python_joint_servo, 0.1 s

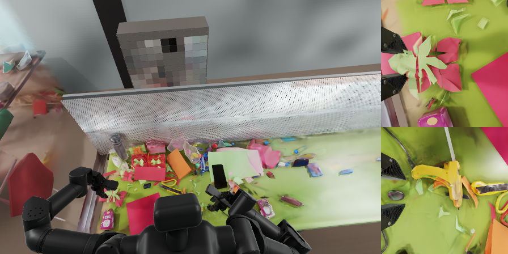R joints 15 -50 9 -156 -13 83 35, 272 -171 63, 23 39 -89, 85 -52 -1, 39. L joints 62 104 35 -97 1 1 -58, 383 463 58, 0 0 -100, -96 29 0, 33. Camera -117 -53 1264, 63 -2 -77, -7 -100 -3
right.servo_j([0.264, -0.876, 0.155, -2.717, -0.230, 1.441, 0.613])
right.gripper.move(0.039)
left.servo_j([1.074, 1.816, 0.614, -1.698, 0.018, 0.018, -1.009])
left.gripper.move(0.033)

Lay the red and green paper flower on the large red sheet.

right.gripper.move(0.038)
left.servo_j([1.027, 1.775, 0.635, -1.807, 0.055, 0.197, -1.072])
left.gripper.move(0.022)
